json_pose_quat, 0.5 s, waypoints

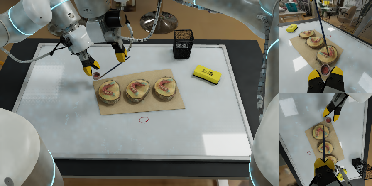R 752 63 192, -5 -20 -98, 97 -24 0, 3. L 807 182 74, -42 -49 -77, -76 65 0, 30. Camera 62 29 838, 64 -2 -77, -3 -100 0
{"right": {"position": [0.752, 0.063, 0.192], "rotation": [0.065, 0.782, 0.614, -0.082], "gripper": 0.003}, "left": {"position": [0.807, 0.182, 0.074], "rotation": [0.311, 0.394, -0.853, 0.143], "gripper": 0.030}}

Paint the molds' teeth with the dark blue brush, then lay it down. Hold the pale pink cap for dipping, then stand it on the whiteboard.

{"right": {"position": [0.759, 0.074, 0.194], "rotation": [0.061, 0.794, 0.599, -0.081], "gripper": 0.000}, "left": {"rotation": [0.314, 0.393, -0.852, 0.144], "gripper": 0.000}}
